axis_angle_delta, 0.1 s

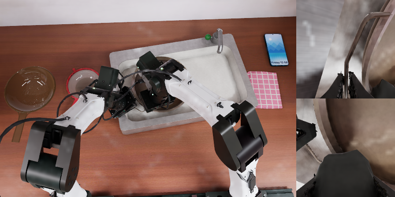R 327 12 86, -1 18 -98, 39 -91 -17, 47. L 346 82 50, 20 -50 -85, 42 -74 53, 4. Camera 19 34 909, 38 -1 -93, -4 -100 -1

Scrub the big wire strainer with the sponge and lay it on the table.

right position: -0.6 0.1 -0.1; rotation: 0.32 0.84 0.43 0.9; gripper: 0.6
left position: 0.0 0.0 0.0; rotation: 0.91 -0.29 0.31 0.1; gripper: 0.0
